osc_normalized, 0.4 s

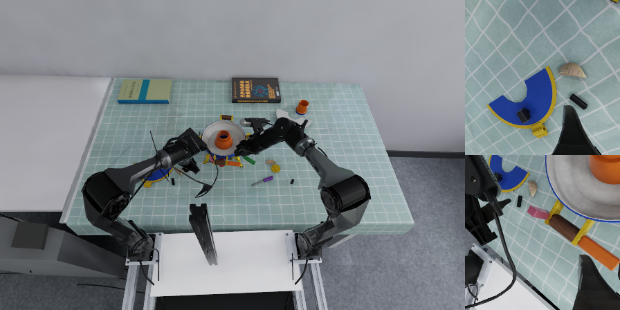R 281 -52 210, 11 60 -79, 42 -75 -51, 24. L 279 169 140, 29 25 -92, -62 -69 -38, 40. Camera -194 -8 968, 52 -2 -85, -1 -100 2

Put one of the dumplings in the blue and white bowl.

[0.000, 0.000, 0.000, 0.000, 0.000, 0.000, 0.50, 0.004, 0.046, -0.060, -0.143, 0.010, 0.412, 0.19]
